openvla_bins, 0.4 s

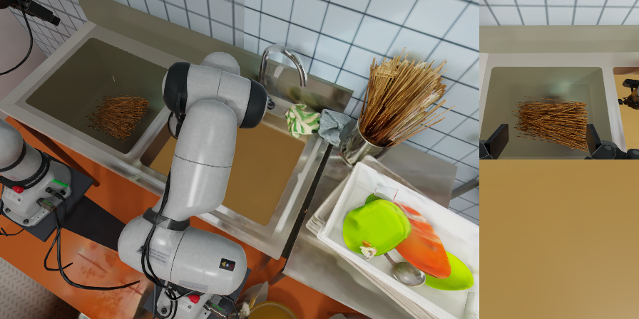R -151 -61 1285, -3 55 84, 80 51 -31, 60. L -533 -392 817, 24 2 97, 88 42 -23, 90. Camera 1208, 0 -45 -90

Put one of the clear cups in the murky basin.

128 133 139 128 128 128 57 128 128 128 128 128 128 255
